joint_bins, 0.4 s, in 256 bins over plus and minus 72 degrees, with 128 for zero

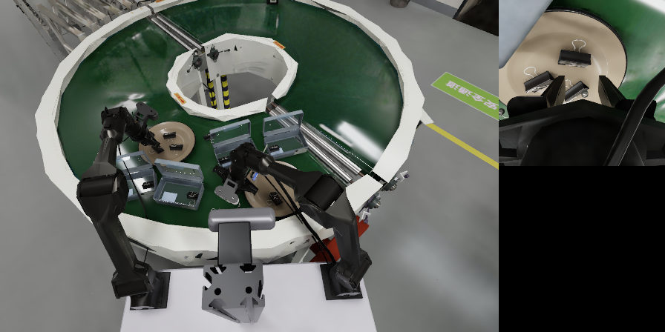R joints 46 119 -93 9 60 -108, 300 36 47, 2 23 -97, -52 -83 -20, 20. L joints 7 121 -108 -5 60 43, 513 349 95, 38 -3 -92, 52 83 19, 38. Camera -128 -18 877, 54 -2 -84, -6 -100 -2

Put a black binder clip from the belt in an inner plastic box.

128 128 127 127 129 129 93 128 128 128 128 128 128 113
